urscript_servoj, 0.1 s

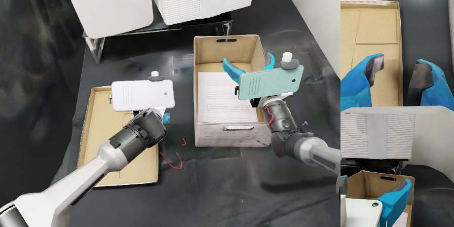R joints 1 91 -33 -4 -54 137, 507 -264 203, 100 0 0, 0 -100 4, 122. L joints -45 103 -84 36 57 77, 411 50 75, 65 1 -76, -1 -100 -2, 51. Camera 4 -20 699, 55 1 -83, -7 -100 -7
servoj([0.0164, 1.5897, -0.5739, -0.0700, -0.9345, 2.3880]) # right
rq_move(0) # right
servoj([-0.7879, 1.7915, -1.4643, 0.6218, 0.9890, 1.3502]) # left
rq_move(149) # left

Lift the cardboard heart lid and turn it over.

servoj([-0.7790, 1.8239, -1.3928, 0.6580, 0.8973, 1.2910]) # left
rq_move(151) # left
